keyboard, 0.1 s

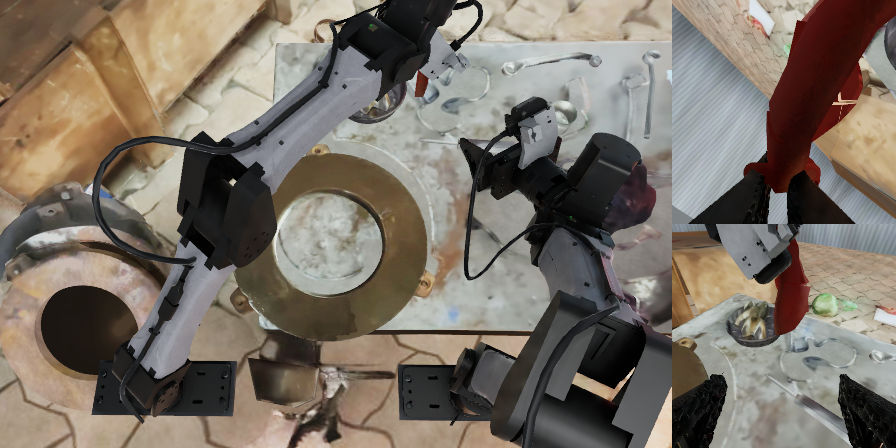R 216 650 385, -46 31 83, 87 -1 49, 78. L 102 589 576, 12 49 87, -71 65 -27, 12. Camera 803, -1 94 35, 100 1 0

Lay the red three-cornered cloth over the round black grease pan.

L> x12
